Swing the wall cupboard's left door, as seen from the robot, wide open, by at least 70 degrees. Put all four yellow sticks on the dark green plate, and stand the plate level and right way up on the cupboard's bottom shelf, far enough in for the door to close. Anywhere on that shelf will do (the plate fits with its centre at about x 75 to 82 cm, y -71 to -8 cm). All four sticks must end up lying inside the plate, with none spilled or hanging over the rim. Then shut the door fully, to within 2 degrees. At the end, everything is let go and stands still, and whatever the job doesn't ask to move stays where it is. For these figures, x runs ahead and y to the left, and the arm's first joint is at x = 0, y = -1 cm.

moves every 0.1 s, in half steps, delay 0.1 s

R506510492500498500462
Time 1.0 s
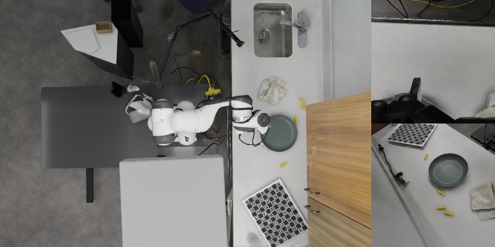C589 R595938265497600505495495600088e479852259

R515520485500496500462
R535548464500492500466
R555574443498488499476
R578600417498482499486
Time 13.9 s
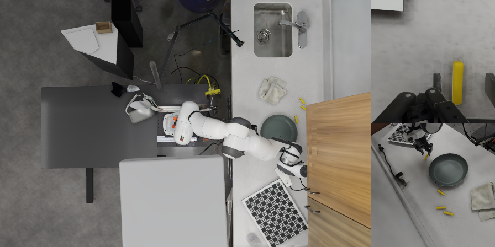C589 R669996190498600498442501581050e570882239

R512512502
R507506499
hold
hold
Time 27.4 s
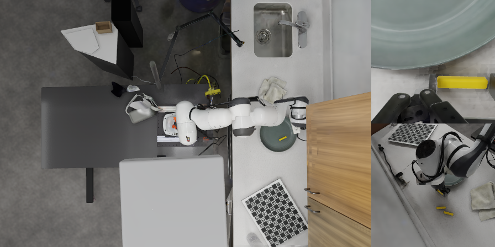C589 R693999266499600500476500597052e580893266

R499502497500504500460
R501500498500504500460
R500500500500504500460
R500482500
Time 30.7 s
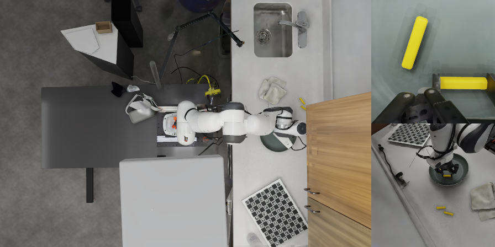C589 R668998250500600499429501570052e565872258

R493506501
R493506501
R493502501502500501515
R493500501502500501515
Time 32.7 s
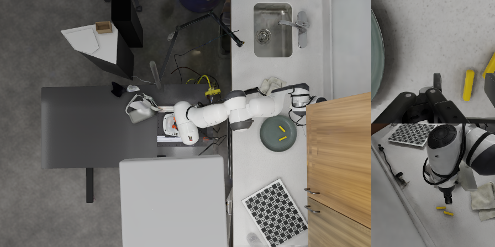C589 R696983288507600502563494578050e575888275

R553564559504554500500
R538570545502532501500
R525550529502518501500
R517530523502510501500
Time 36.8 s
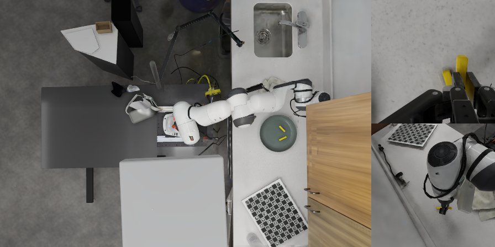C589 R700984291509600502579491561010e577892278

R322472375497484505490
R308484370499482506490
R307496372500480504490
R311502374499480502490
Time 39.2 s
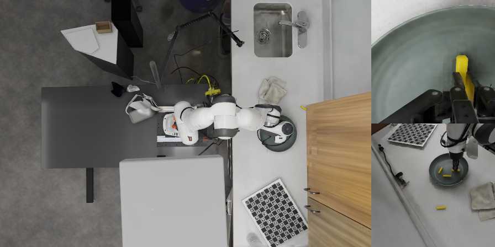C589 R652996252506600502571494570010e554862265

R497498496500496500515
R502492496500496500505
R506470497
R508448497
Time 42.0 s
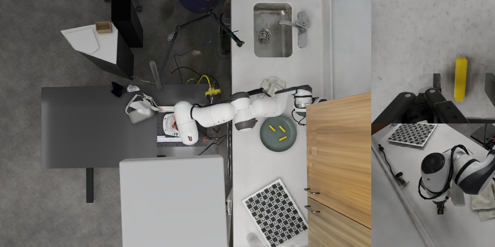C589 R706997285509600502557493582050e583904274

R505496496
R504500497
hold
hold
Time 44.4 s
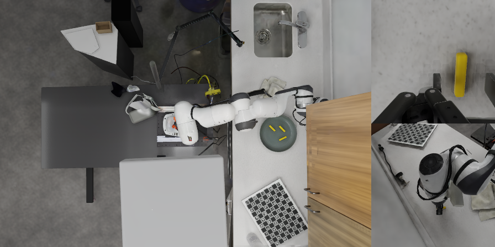C589 R707997284509600502557494582050e584906274

R498512499500500500460
R500512500498500499460
R500510500498500499464
R500510500499500497474
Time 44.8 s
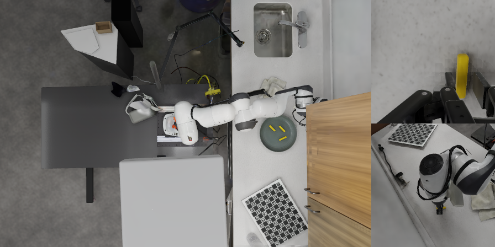C589 R707997284508600502557494582021e584906274

R502510501499500497484
R500508500498500499494
R500508500
R498490499
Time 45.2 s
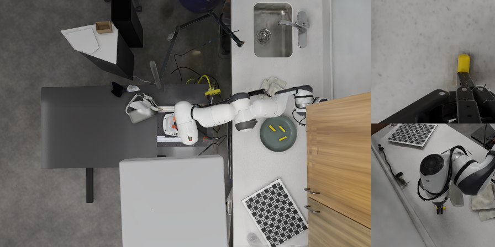C589 R707997285509600501557494582000e584906274

R496474498
R484438487500498500500
R472402476
R443390450500494500500
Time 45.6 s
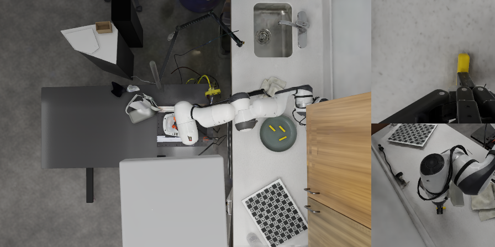C589 R707996284509600501557494582000e583904273

R416394429501492503500
R382418406501488503500
R360442393503486504500
R341462385503484504500
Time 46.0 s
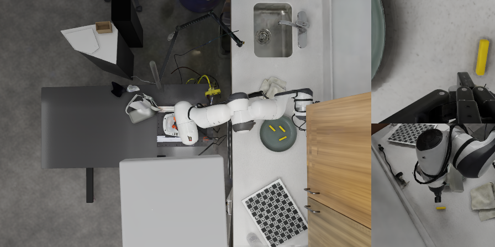C589 R698983272510600500555495583000e575886270

R331472380503482504500
R328478380503482504500
R329482383504480502500
R338490388504482500500
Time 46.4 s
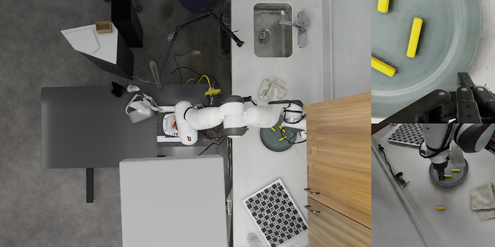C589 R677983253507600500550497586000e563870264

R346498392503482499500
R373518411504484497500
R398534428504486497500
R433544456502490496500
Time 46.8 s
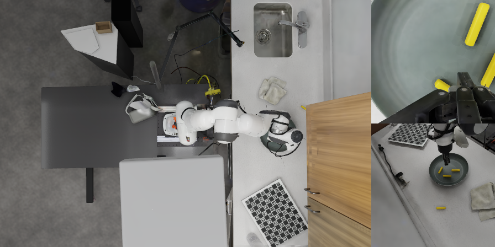C589 R658987239505600501545497589000e554862260

R464550474503492495500
R489536492505494496500
R506524497505496496500
R517512498505496496500
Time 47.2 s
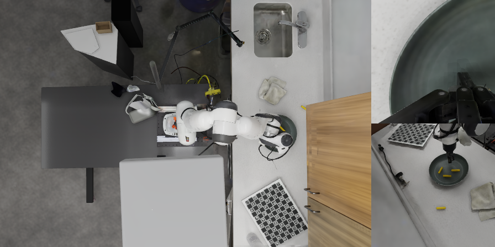C589 R649996235505600500543498590000e553861258

R521504495505498496500
R522498493505498496500
R522494493505498496500
R523490494505498496500
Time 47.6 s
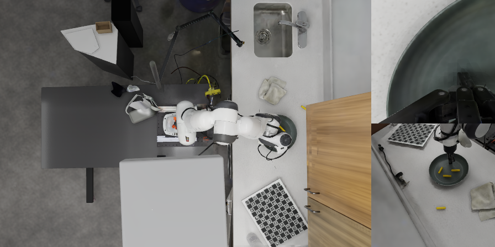C589 R649998235505600501543498590000e554862258

R523490494505498496500
R523490494505498496500
R522490493503498495500
R518492496
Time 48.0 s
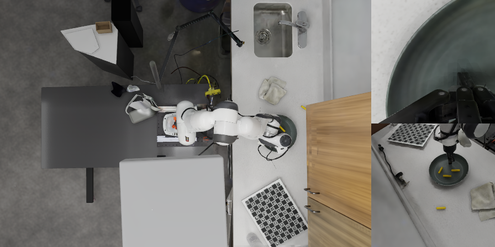C589 R650997235506600502542496591000e554862258

R513496498
R506500501
hold
hold
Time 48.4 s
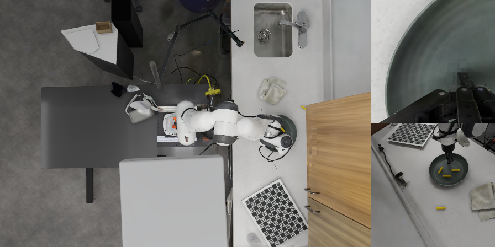C589 R652996234507600502542495591000e554862257

hold
hold
hold
hold
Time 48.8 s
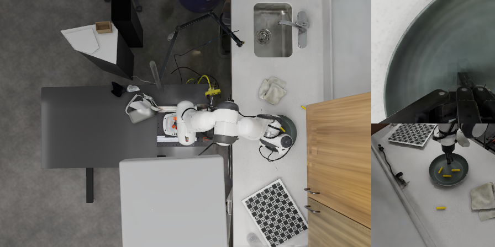C589 R652997234507600502542495591000e554863257

hold
R500480500
R501462503
R519430519
R531400536501504503500
R562400571501508503500
R588410598498512504500
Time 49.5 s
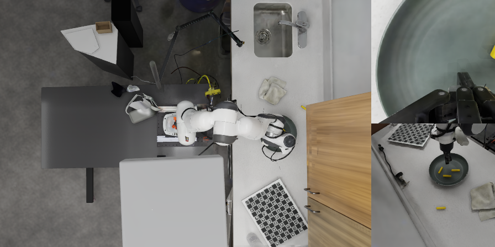C589 R658987238509600504542493591000e554862258

R608442617498514504500
R620470624495516504500
R631496621495516504540
R639512614495518506540
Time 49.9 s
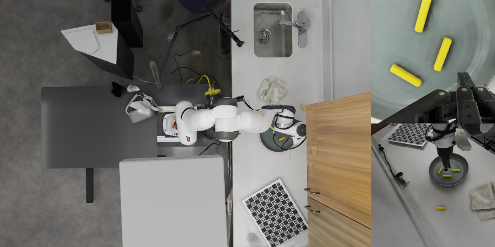C589 R674977258511599505547490588004e558866263

R640518607493518505540
R642520604493518505536
R627526589494516503527
R613530577492514503517
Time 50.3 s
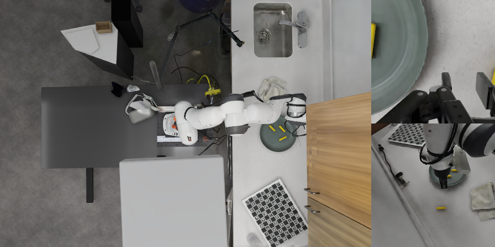C589 R693979275511599505553490584042e570879269

R590552556492512503508
R573570545492510503500
R552578530492506503500
R539578520494506503500
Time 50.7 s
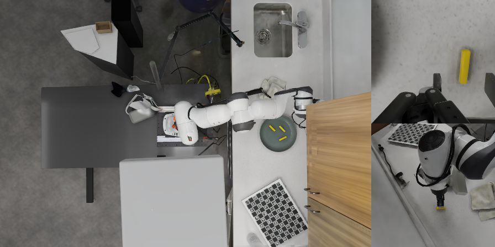C589 R703986283511599505555490583050e579892272

R526560511494504503500
R517540507495504502500
R512520504495504502500
R506506501495504502500
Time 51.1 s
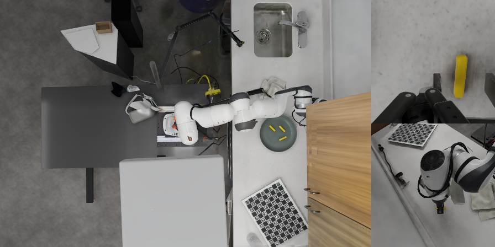C589 R707996285511599504555491583050e583902273

R503500499496504503500
R499498497496504503500
R497498496495504504500
R496500498495504504500
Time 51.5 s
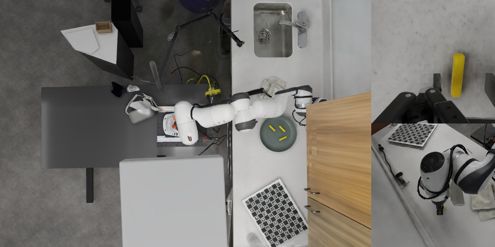C589 R708996285511599504555491583050e583904273

R496500498495504504500
R496500498496504503500
hold
hold
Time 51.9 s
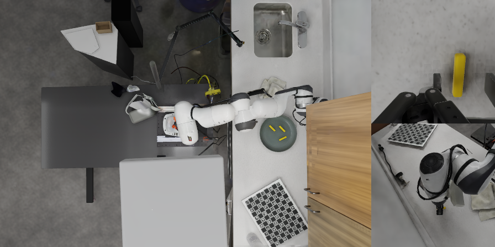C589 R708996285510599502557492582050e584905273

hold
hold
hold
hold
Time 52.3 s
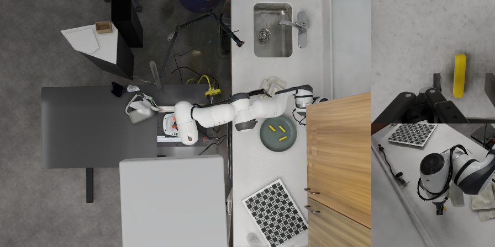C589 R707996285509600502557493582050e584905273

R498506499
R498514499
R497516496
R497518496
R499512497500502500460
R501506498499502497460
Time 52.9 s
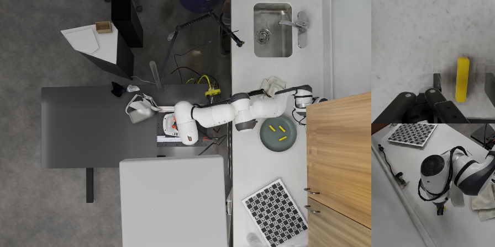C589 R707998285508600501557494582046e584906273

R503502499499500497460
R504500497499500497464
R503500499499500497474
R503500499501500498484
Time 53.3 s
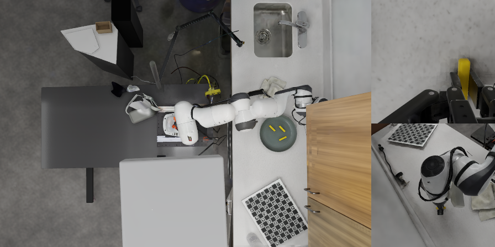C589 R707999285508600501558494581011e584906273

R503500499501500498490
R503500499501500498490
R503502499501500498490
hold
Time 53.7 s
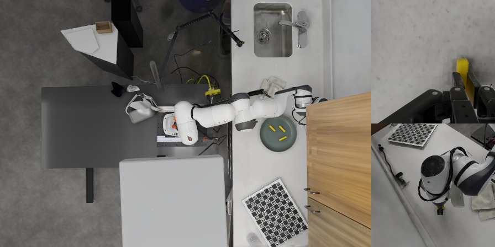C589 R707998285509600501558494581011e584906273

hold
R498502499
hold
hold
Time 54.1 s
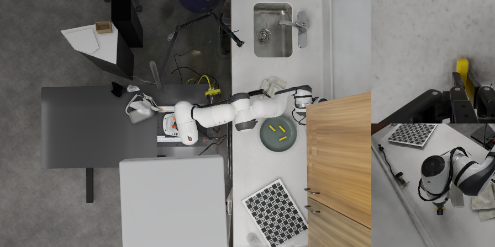C589 R707999285510600501558493581010e584906273

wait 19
R497488501
R497476501
R490442493
R482408486
R458392464500496500490
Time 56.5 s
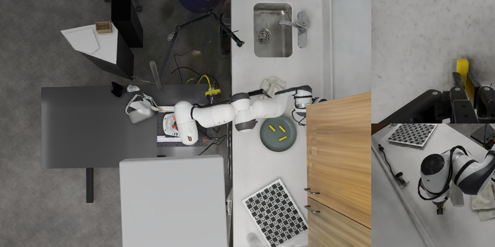C589 R707997284510600502558493581010e583903273

R433390442499494502490
R398412415498490504490
R376434397498490504490
R356458382499488502490
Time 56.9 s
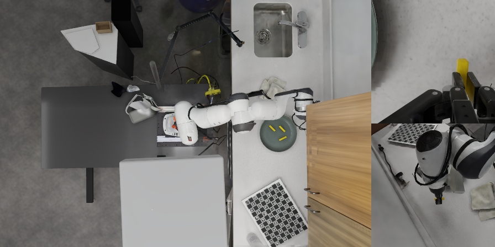C589 R698983275509600502554493584010e575887270

R344472375499488502490
R338480374497486501490
R337484376498486499490
R344492380498486499490
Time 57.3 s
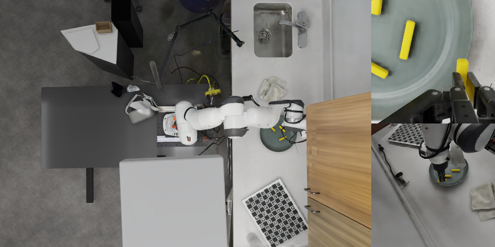C589 R680982258507600503550494586010e565872264

R352498382499486497490
R377516399497488496490
R402534415498490495490
R441546444498492495490
